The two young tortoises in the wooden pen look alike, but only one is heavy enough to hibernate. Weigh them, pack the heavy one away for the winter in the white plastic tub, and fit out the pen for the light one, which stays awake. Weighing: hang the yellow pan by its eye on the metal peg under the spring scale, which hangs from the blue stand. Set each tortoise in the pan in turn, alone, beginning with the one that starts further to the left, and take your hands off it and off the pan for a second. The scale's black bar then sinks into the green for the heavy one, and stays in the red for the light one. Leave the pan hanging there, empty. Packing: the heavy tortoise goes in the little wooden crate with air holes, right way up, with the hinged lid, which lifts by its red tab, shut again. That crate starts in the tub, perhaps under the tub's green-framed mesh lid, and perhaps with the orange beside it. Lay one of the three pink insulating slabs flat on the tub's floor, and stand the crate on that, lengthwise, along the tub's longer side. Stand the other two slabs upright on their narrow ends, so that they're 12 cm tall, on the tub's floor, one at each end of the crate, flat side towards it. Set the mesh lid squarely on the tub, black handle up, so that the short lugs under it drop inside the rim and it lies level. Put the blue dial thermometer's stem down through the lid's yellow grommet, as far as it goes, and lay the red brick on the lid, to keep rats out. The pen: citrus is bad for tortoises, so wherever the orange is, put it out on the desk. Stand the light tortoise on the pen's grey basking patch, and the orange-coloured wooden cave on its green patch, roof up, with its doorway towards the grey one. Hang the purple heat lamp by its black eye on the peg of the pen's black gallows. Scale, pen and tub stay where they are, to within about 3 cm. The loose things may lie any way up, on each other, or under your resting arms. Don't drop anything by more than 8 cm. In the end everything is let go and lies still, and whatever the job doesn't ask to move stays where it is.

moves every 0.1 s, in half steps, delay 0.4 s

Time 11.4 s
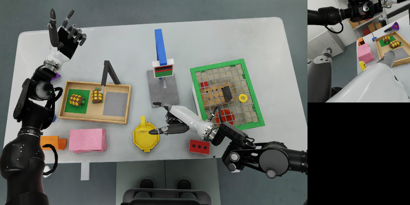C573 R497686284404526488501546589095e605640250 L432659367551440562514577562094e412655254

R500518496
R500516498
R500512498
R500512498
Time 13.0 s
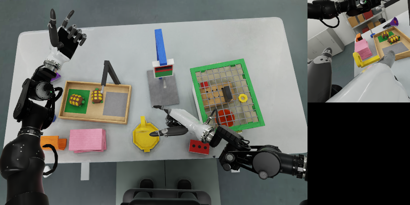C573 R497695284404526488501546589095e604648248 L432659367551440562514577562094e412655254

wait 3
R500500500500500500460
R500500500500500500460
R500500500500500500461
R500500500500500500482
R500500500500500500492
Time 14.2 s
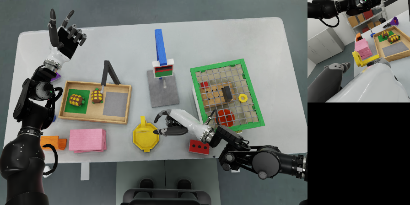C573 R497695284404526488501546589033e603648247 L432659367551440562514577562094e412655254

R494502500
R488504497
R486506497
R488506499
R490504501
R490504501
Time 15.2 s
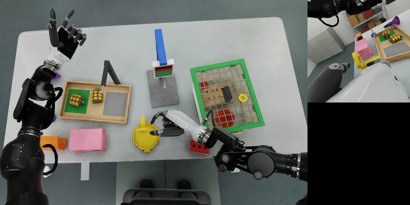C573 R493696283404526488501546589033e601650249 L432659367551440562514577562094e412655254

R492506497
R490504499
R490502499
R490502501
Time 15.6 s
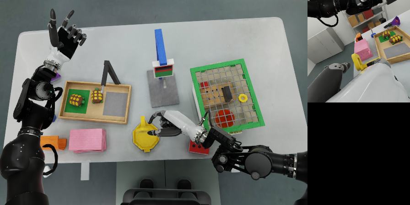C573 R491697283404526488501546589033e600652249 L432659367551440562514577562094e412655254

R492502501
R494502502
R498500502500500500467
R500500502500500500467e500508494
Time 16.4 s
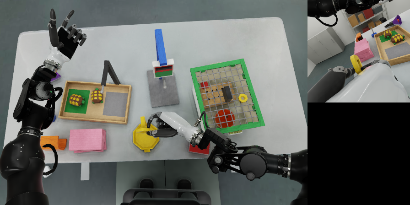C573 R489697283404526487501546589009e598654249 L432659367551440562514577562094e412655254

hold
hold
hold
R506478502502502498495
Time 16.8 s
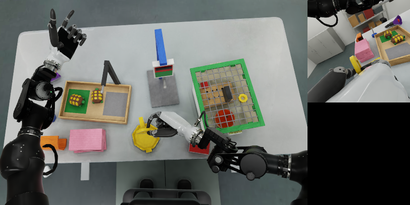C573 R489697283404525487500546589008e598655248 L432659367551440562514577562094e412655254

R508454505504502496495
R522440524508500499495
R535446537508498501495
R538468535
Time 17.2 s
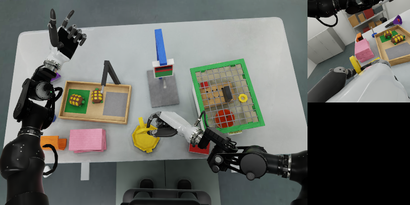C573 R489697283404526488502547588008e599653248 L432659367551440562514577562094e412655254

R528482526
R524488522500498500496
R522488522
R517490517
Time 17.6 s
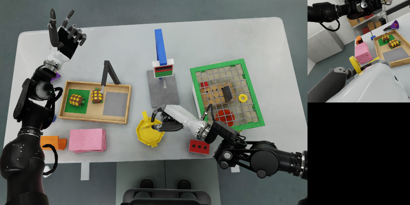C573 R494688288405528488501544590008e603648248 L432659367551440562514577562094e412655254

R517488515
R519482515
R523482518
R523482518
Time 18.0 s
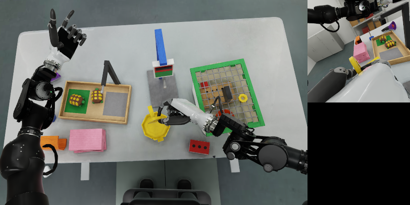C573 R499687291405528487501544590008e606644247 L432659367551440562514577562094e412655254

R517486515
R515486517
R517484517500500502496
R520482522
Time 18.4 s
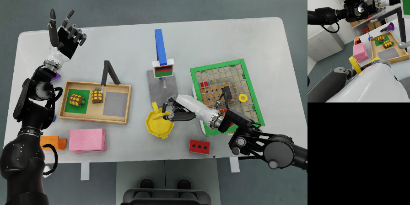C573 R503685294405528487501544590008e607642246 L432659367551440562514577562094e412655254

R520484522500500502496
R515488517
R509490519
R504490520500498502496
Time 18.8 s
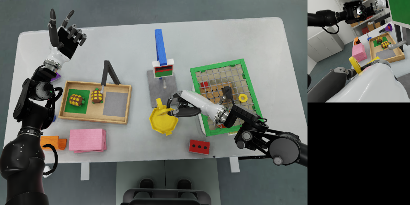C573 R506683297405528487501545589008e609640246 L432659367551440562514577562094e412655254

R504488524
R502488522500498502496
R501490518
R499490516
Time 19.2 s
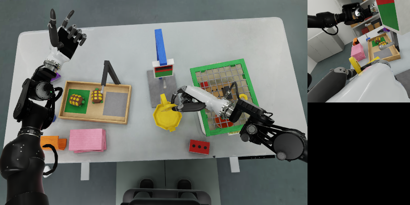C573 R509682300405527486500546589007e609639246 L432659367551440562514577562094e412655254

R499490512500498502496
R495490512
R493490514
R491490511
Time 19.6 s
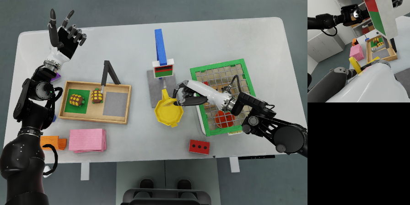C573 R510682304405527486500546589007e608639247 L432659367551440562514577562094e412655254

R493490510
R493490510502498502496
R493490510
R491490509
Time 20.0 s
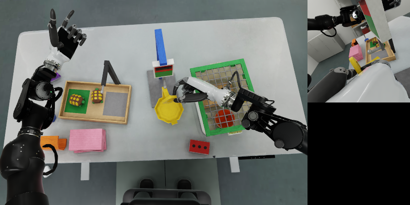C573 R510681306405527485499547588007e607639248 L432659367551440562514577562094e412655254

R491490509502498504496
R493490510
R493490510
R493490510
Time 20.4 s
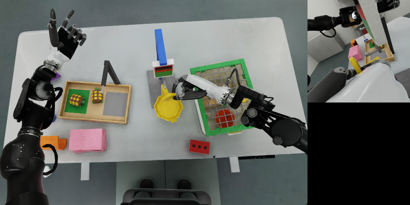C573 R510681308405527485499547588007e606639249 L432659367551440562514577562094e412655254

R493490510500498502496
R493490510
R494490506
R494490502
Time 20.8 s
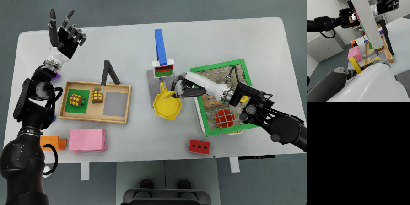C573 R509680310405526484498547589007e605639250 L432659367551440562514577562094e412655254

R496492500
R496492500
R496492500
R496492500
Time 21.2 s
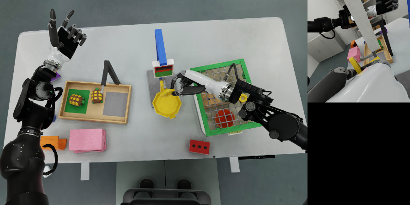C573 R509680311405526484498547588007e604639251 L432659367551440562514577562094e412655254

R496494502
R498496500
hold
hold
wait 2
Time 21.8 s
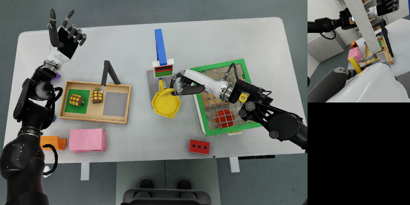C573 R508679311405526483497547588007e604639251 L432659367551440562514577562094e412655254

R500488500500502500496
R500476500500506500496
R498484500500514498496
R498502498500522496496
R496506494500524498496
R497508492498524498496
R498508494498514498496
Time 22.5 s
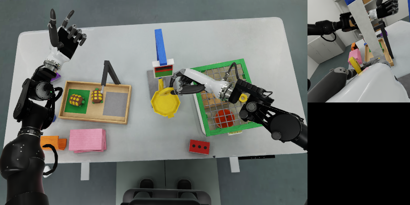C573 R508676311404526488502547588007e605638250 L432659367551440562514577562094e412655254

R498506494
R500504498
R500504498
R500504498
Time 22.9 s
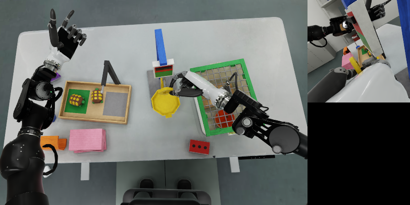C573 R507677310404527503516547587007e606639249 L432659367551440562514577562094e412655254

R500504498
R500504498
hold
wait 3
R499498508500502500496
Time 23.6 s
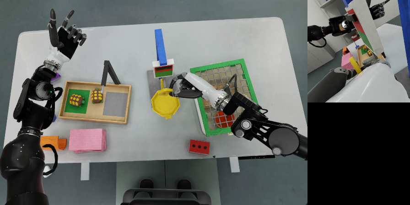C573 R507677310404528503516547587007e606639249 L432659367551440562514577562094e412655254

R499496514502504500496
R499494518
R497492516502504500496
R497492510
R497494510
R497496512
R497496512
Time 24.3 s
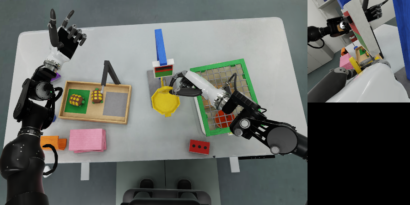C573 R507677313404528506519546587007e605639250 L432659367551440562514577562094e412655254

R495494510
R497494510
R497494510
R497494510
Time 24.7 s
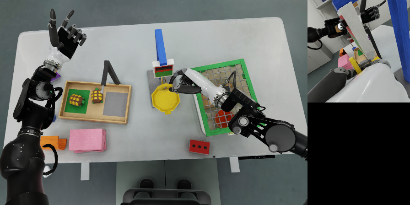C573 R507677314404528506519546587007e604639251 L432659367551440562514577562094e412655254

R498498506
R498502502
R498506502
R500510502
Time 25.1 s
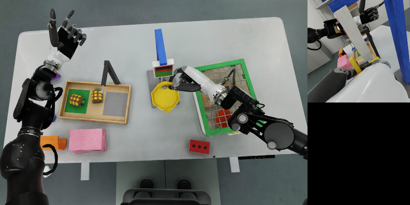C573 R507677316404528506519546587007e604640251 L432659367551440562514577562094e412655254

R500510500
R500510500
R500506502
R500500502500500500525
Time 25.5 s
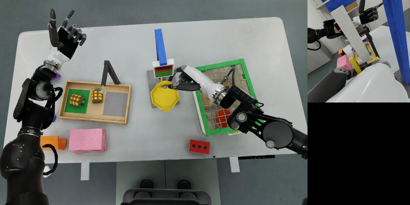C573 R506678317404528506519546587007e603640252 L432659367551440562514577562094e412655254

R500498500500500500525
R500498500500500500517
hold
hold
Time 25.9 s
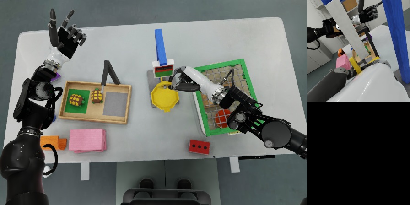C573 R506680317404528506519546587010e603641252 L432659367551440562514577562094e412655254

hold
hold
hold
hold
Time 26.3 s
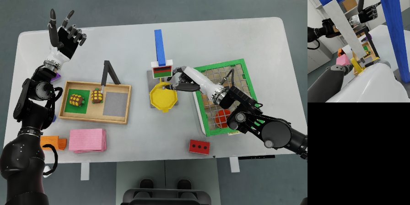C573 R507680317404528506519546587025e603641252 L432659367551440562514577562094e412655254

hold
hold
hold
hold
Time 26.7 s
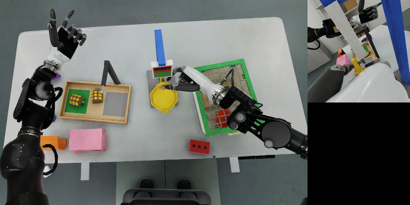C573 R506679317404528506519546587025e603640251 L432659367551440562514577562094e412655254

R512498499
R522494500
R530494500
R532496500
R524498500
R522498500502496494539
R522498498503492488539
R526494502505494486520
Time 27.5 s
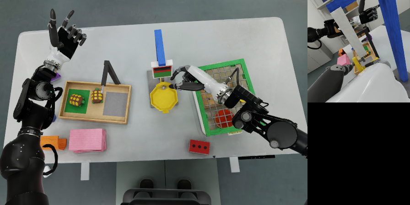C573 R511678317404528506519546587025e606639250 L432659367551440562514577562094e412655254

R524494504505496486500
R520498501503496490500
R516466501503496490500
R518438501503496488500
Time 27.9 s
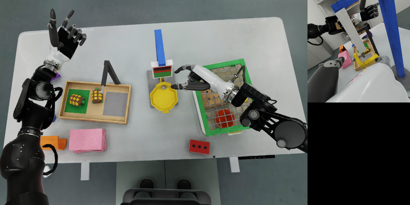C573 R515677316406533503518543588062e608636248 L432659367551440562514577562094e412655254

R512448503504498494500
R508482503
hold
hold
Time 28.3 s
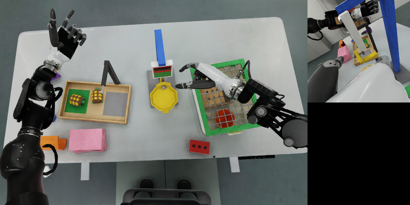C573 R518671316408540500518541589062e609632248 L432659367551440562514577562094e412655254

hold
R498504496502496494500e498496502
R495514484507484481500e495484508
R496526468517470463500e491466511
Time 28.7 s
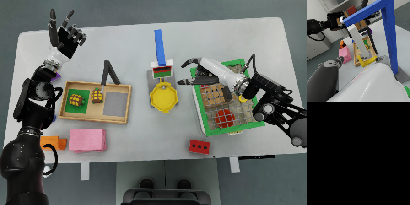C573 R519668316409541500518540590062e610628248 L432659367551440562514577562094e412655254

R509532463524460448500e489450515
R529534466527456434500e485438513
R558532478530456424500e483428509
R585524494532458420500e484424503
R605506512532464420500e484426497
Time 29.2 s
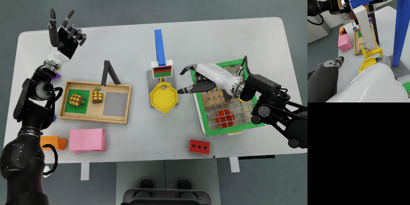C573 R520676310423563489509528596062e609622249 L432659367551440562514577562094e412655254

R614488525530472426500e485432491
R608472530527480436500e487440489
R586466528522488449500e489454489
R551470522514492469500e492472493
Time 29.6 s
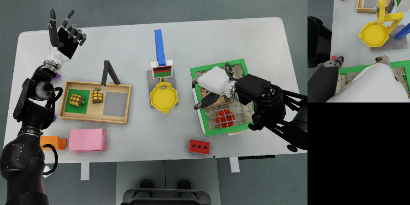C573 R538685306475596488490510599062e606610250 L432659367551440562514577562094e412655254

R517482511507496488500e496488498
R502494504
hold
hold
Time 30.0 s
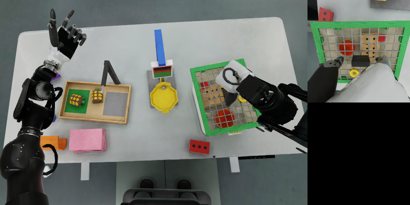C573 R556681311512599501482501598062e604601248 L432659367551440562514577562094e412655254

hold
R502506500
R502512500
R502518498
R502518498
R500516498
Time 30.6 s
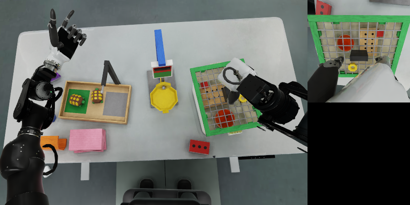C573 R556680311513599502481500598062e603600248 L432659367551440562514577562094e412655254

R500514500
R502512500
R502512500
R502508500
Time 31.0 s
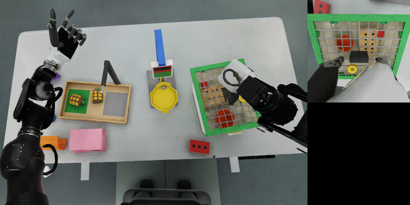C573 R557683311513599502481500598063e603601249 L432659367551440562514577562094e412655254

R502508500
R502508500
R502510500
R502512500
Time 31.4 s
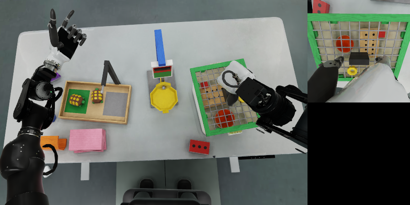C573 R557685311513599502481500598063e603602249 L432659367551440562514577562094e412655254

R502512500
R502512500
R502510500
R502510500
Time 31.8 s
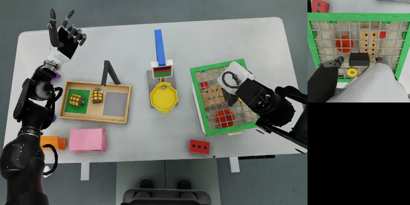C573 R557687311513599502481500598063e603602250 L432659367551440562514577562094e412655254

R500508500500500500463
R500504500500500500463
R502502500500500500484
R502502500500502500486
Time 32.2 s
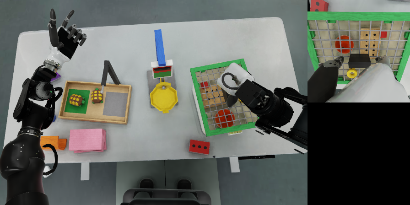C573 R557689311513599502481500598063e603603250 L432659367551440562514577562094e412655254

R502502500500502500486
R502502500500500498486
hold
hold
hold
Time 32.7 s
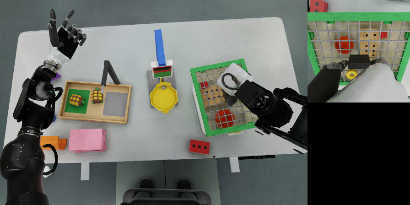C573 R557689311512599502482500598045e603603250 L432659367551440562514577562094e412655254

hold
R508476503
R516450503500502496490
R539440513
R555446518500504498490
R555466516
R537478513
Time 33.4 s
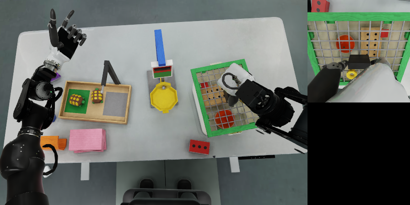C573 R559685311514599501482502598045e604602249 L432659367551440562514577562094e412655254

R529490508
R529488510
R525490508
R525490508
